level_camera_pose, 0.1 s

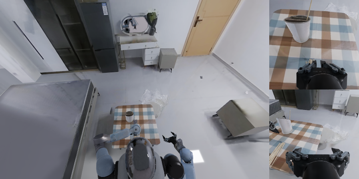R 320 1162 374, -27 58 77, 94 1 33, 103. L -3 1260 483, 3 91 41, 100 -6 5, 16. Camera 1412, -2 75 66, 100 3 0
R580790344473558577594501533103 L499815371503591541600494505016

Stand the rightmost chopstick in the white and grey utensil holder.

L499822371501595532599496510016
